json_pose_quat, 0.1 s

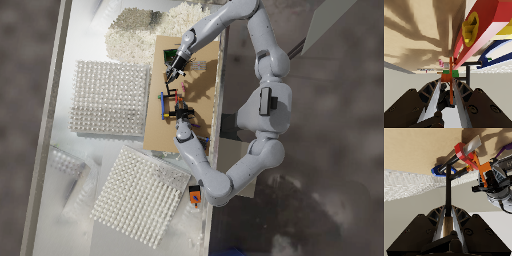R 506 -127 210, 45 87 -20, -82 49 29, 12. L 423 -45 159, 18 -85 -49, 98 19 3, 22. Camera 334 175 1167, 1 -7 -100, -99 -10 0
{"right": {"position": [0.506, -0.127, 0.210], "rotation": [0.484, -0.298, 0.716, 0.405], "gripper": 0.012}, "left": {"position": [0.423, -0.045, 0.159], "rotation": [0.397, 0.557, 0.660, -0.311], "gripper": 0.022}}

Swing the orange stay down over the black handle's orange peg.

{"right": {"position": [0.505, -0.126, 0.209], "gripper": 0.000}, "left": {"position": [0.422, -0.047, 0.162], "rotation": [0.398, 0.557, 0.659, -0.311], "gripper": 0.000}}
